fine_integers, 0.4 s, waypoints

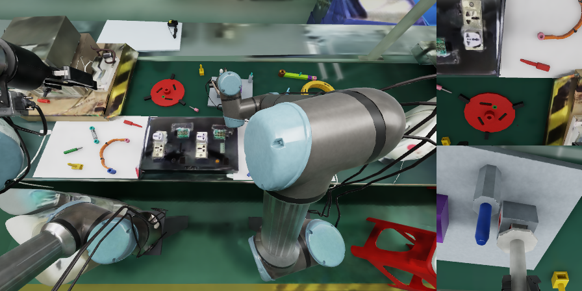R 678 -11 109, 69 9 -72, -13 99 0, 16. L 379 368 416, 48 1 -88, -1 100 0, 87. Camera 76 1 753, 38 0 -93, 1 -100 0
67777,-1077,10910,-1543,23744,579,1600,37892,36750,41635,-92,26427,76,8731

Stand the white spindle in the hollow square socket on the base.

67776,-1077,10320,-1545,23743,578,0,37892,36750,41639,-92,26426,75,8733
